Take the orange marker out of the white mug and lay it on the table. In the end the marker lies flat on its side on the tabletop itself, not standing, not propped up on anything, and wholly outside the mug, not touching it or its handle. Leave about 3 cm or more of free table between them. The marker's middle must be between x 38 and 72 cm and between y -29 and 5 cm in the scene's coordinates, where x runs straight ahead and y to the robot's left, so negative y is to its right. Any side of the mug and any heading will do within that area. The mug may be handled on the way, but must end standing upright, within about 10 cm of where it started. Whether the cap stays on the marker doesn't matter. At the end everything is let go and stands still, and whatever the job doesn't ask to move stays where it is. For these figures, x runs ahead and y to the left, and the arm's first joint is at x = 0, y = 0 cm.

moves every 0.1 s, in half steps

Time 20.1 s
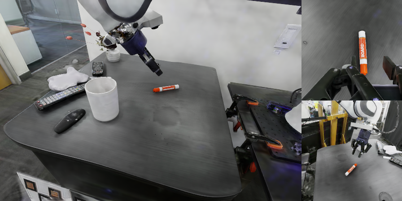C539 R515568381561577521531501405048e578461347

R507498496497498495500
R505498497497498495500
R505498497497498495500
R505498497497498495500
R505498497497498495500
R505498497497498495500
R503498498
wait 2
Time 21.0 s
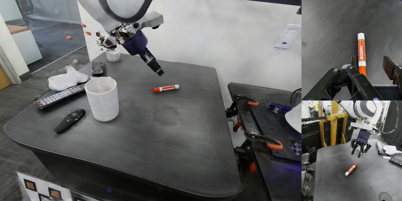C539 R516568381562576521532500405048e578461347

hold
R496500498
R496500498
R496500498
R496502498
R496502498
R494502499
R494502499
R496502501
R496502501
R497502499
R497502499
R497502499
R497502499
R497502499
R497502499
R497502499
R497504499
R497502499
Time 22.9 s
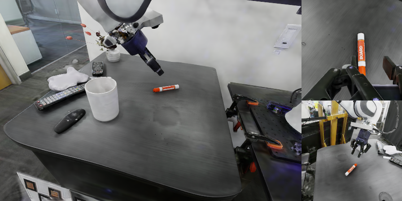C539 R516567381562575521532499405048e577461347

hold
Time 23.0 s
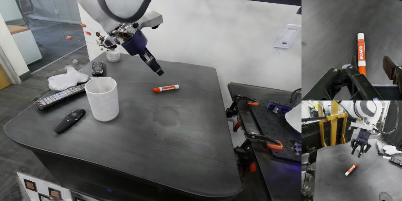C539 R516568381562575521532499405048e577461347

done
